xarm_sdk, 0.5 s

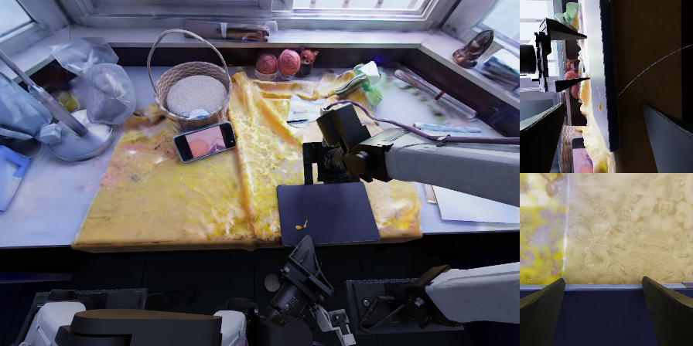R 294 -199 24, 44 2 -90, 4 -100 -1, 83. L 112 -131 16, 71 -67 -20, -21 6 -97, 83. Camera 49 -12 549, 45 -3 -89, -3 -100 2
right.set_servo_cartesian([294.0, -199.4, 23.8, -179.5, -25.8, 1.8])
right.set_gripper_position(807)
left.set_servo_cartesian([112.4, -131.3, 16.4, -101.6, -5.6, -132.1])
left.set_gripper_position(806)

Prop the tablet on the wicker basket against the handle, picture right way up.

right.set_servo_cartesian([251.5, -195.6, 20.7, -179.8, -24.5, 0.2])
right.set_gripper_position(801)
left.set_servo_cartesian([112.5, -131.6, 18.5, -101.5, -6.0, -132.1])
left.set_gripper_position(805)
